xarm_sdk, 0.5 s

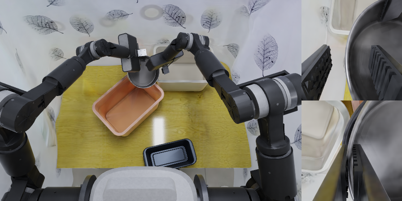R 565 -47 280, 17 29 -94, -48 86 18, 4. L 589 24 333, 39 -39 -83, -92 -12 -37, 36. Camera 73 -32 1182, 34 1 -94, 0 -100 -2
right.set_servo_cartesian([565.2, -46.5, 280.5, 169.4, 16.3, -154.0])
right.set_gripper_position(45)
left.set_servo_cartesian([589.1, 24.1, 332.8, -155.9, -24.0, -92.6])
left.set_gripper_position(382)

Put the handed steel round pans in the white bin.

right.set_servo_cartesian([573.5, -61.2, 279.2, 169.1, 16.1, -155.2])
right.set_gripper_position(0)
left.set_servo_cartesian([543.2, 99.8, 360.3, -165.7, -15.2, -89.5])
left.set_gripper_position(383)
